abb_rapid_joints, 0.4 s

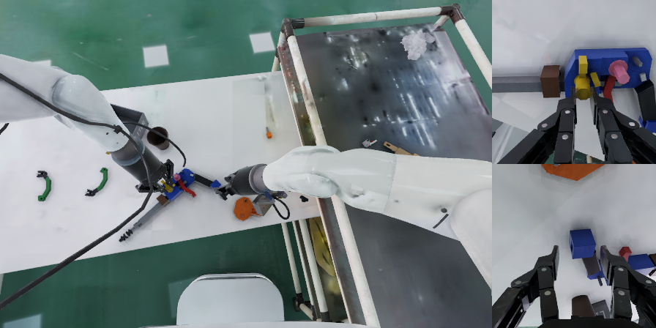R joints 75 -68 -91 81 -134 -41 -68, 321 35 46, 15 43 -89, -74 64 18, 46. L joints -105 66 129 -62 67 42 -162, 308 201 61, -13 -13 -98, 70 -72 0, 15. Camera 138 0 809, 32 -6 -95, -2 -100 5
T_ROB_R: MoveAbsJ [74.8,-68.4,-90.6,81.2,-133.8,-41.2,-68.4], vmax, fine, tool0;
T_ROB_R: g_MoveTo 46.0;
T_ROB_L: MoveAbsJ [-104.5,66.0,128.8,-61.8,67.4,42.3,-162.1], vmax, fine, tool0;
T_ROB_L: g_MoveTo 15.4;

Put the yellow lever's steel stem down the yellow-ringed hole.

T_ROB_R: MoveAbsJ [70.9,-72.1,-89.3,79.2,-142.9,-42.4,-63.9], vmax, fine, tool0;
T_ROB_R: g_MoveTo 46.5;
T_ROB_L: g_MoveTo 0.0;
